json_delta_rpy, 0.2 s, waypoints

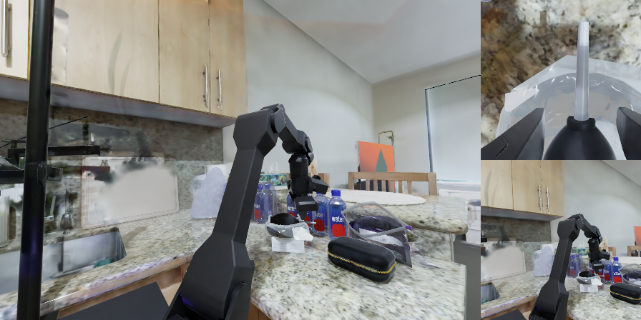R 441 158 112, 25 15 -96, -67 -69 -28, 36. Camera -96 -198 274, 62 78 4, 79 -62 -3

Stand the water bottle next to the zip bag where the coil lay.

{"arm": {"position": {"x": -4.3, "y": -2.6, "z": 13.3}, "rotation": {"roll": 0.0, "pitch": 0.0, "yaw": 0.1}, "grip": 0.70}}
